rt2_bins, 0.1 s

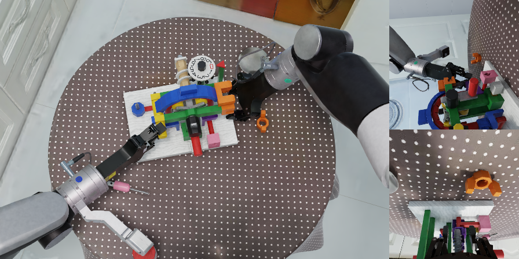R 519 -57 65, -13 52 -84, -97 -25 0, 33. L 435 82 122, 70 -70 -13, -3 15 -99, 16. Camera 123 -6 1075, 32 2 -95, 6 -100 0

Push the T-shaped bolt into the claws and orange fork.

0 128 128 128 128 128 128 156 128 128 128 128 128 128 255
